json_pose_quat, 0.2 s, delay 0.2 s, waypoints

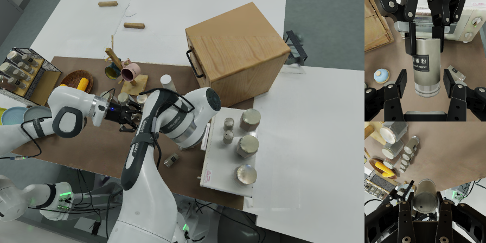R 454 -277 292, -4 76 -64, -82 -39 -42, 41. L 452 -238 269, 6 -75 -66, -100 -7 -2, 58. Camera 246 -572 936, 31 23 -92, 20 -96 -17
{"right": {"position": [0.454, -0.277, 0.292], "rotation": [0.365, -0.808, 0.412, 0.211], "gripper": 0.041}, "left": {"position": [0.452, -0.238, 0.269], "rotation": [0.274, 0.665, -0.624, 0.305], "gripper": 0.058}}

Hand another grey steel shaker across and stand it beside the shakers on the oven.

{"right": {"position": [0.433, -0.370, 0.322], "rotation": [0.300, -0.862, 0.379, 0.154], "gripper": 0.001}, "left": {"position": [0.400, -0.236, 0.268], "rotation": [0.258, 0.712, -0.598, 0.263], "gripper": 0.068}}
